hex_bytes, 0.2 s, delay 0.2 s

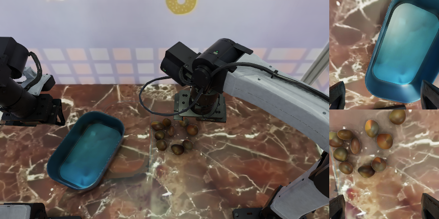R 91 522 322, 3 98 20, 100 -2 -6, 76. L -302 527 307, 11 99 13, 99 -10 -3, 76. Camera 709, 1 83 55, 100 -1 0

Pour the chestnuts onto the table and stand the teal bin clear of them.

81A92D7FB8037FA7F92247FE7EE7FB8037FF7F421F
